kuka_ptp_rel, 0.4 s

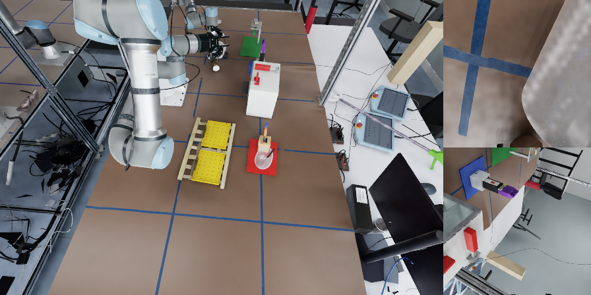R joints 8 -79 133 -34 47 -93, 375 -105 424, 77 60 -23, -8 45 89, 33. L joints -21 -84 -108 -142 -103 176, 274 319 26, 8 -31 -95, 97 25 0, 52. Camera 422 -1125 1014, -3 57 -82, 100 8 1

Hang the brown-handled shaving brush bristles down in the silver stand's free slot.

R: GRIP(32.9)
L: PTP_REL {A1 0.00, A2 -0.02, A3 0.05, A4 -0.03, A5 0.00, A6 0.00}
L: GRIP(51.8)
